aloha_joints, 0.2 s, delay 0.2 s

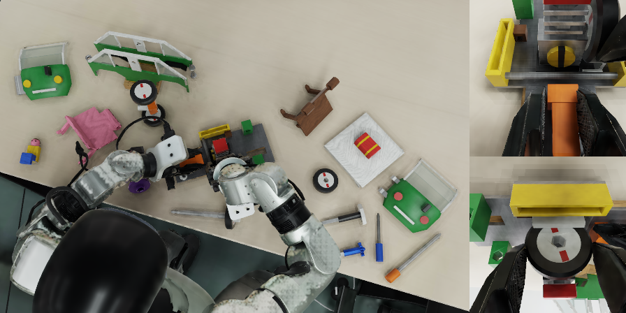R joints -62 -36 44 -7 -71 -66 53, 294 -13 56, 40 32 -86, -63 78 0, 51. L joints -15 34 -18 -23 -18 43 -27, 286 42 28, 54 -68 -50, -79 -62 -1, 22. Camera 55 -128 928, 28 11 -95, 36 -93 0
[-0.262, 0.586, -0.308, -0.398, -0.316, 0.744, -0.464, 0.27, -1.091, -0.631, 0.767, -0.120, -1.242, -1.160, 0.924, 0.63]

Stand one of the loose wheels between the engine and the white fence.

[-0.262, 0.586, -0.308, -0.398, -0.316, 0.744, -0.464, 0.00, -1.074, -0.622, 0.777, -0.116, -1.289, -1.153, 0.899, 0.13]
